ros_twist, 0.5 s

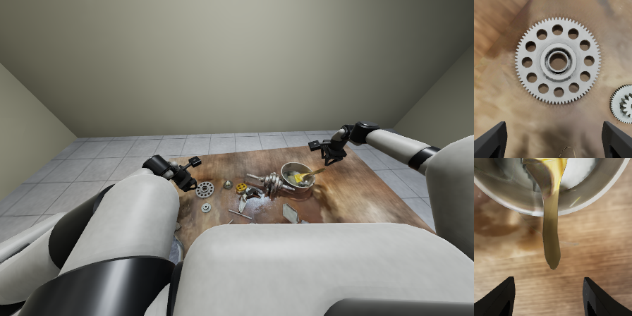R 523 -379 183, 0 -1 -100, 99 -10 0, 45. L 444 277 116, 24 -28 -93, -74 -67 1, 64. Base. Camera 62 60 679, 70 0 -72, -1 -100 0

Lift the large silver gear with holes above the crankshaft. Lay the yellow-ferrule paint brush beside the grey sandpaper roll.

right_twist: {linear: {x: -0.002, y: 0.012, z: -0.063}, angular: {x: -0.31, y: 0.04, z: 0.09}}
right_gripper: {position: 0.042}
left_twist: {linear: {x: 0.021, y: -0.055, z: -0.115}, angular: {x: -0.02, y: 0.00, z: 0.00}}
left_gripper: {position: 0.066}
cmd_vel: {linear: {x: 0.001, y: 0.000}, angular: {z: -0.002}}
